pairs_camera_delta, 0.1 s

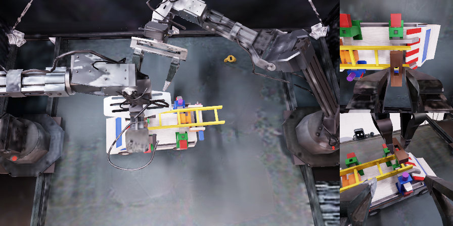R -50 -80 670, -25 97 6, -96 -26 8, 68. L -71 5 651, -1 32 95, -100 9 -4, 19. Camera 822, 1 -34 -94

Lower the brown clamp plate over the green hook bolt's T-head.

R: rotation rx=+0.1 ry=-0.1 rz=-0.1 grip=+1 | L: position x=+1 y=+1 z=+7 rotation rx=+0.7 ry=-0.8 rz=+0.3 grip=-19
